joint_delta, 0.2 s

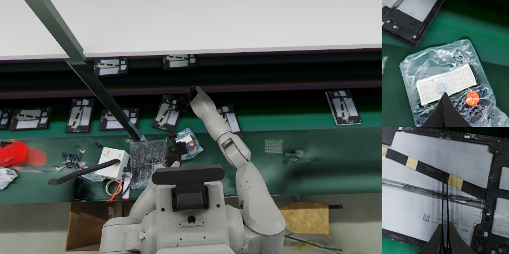R joints -42 -6 40 51 20 -25 71, 692 56 42, -3 56 -83, 99 -12 -11, 7. L joints -10 19 -31 -120 58 35 -53, 450 43 83, 68 -16 -71, 4 -97 26, 0. Camera 54 -10 1296, 38 -1 -93, -7 -100 -2

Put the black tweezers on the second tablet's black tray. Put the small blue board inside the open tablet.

R444564535380497540449493 L431470569484471536510500
